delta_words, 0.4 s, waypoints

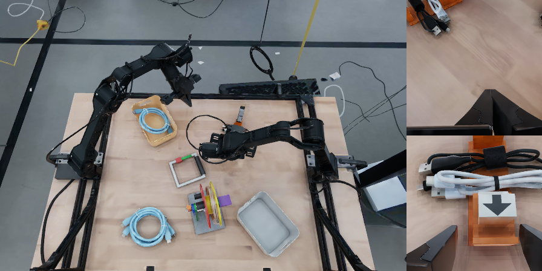R 128 999 435, 15 79 59, 96 1 -27, 45. L -53 910 561, 44 77 -46, -72 0 -69, 0. Camera 1029, 0 91 42, 100 0 0

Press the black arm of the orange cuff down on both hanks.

R right 3 down 11 away 8 tipaway 0 close 29
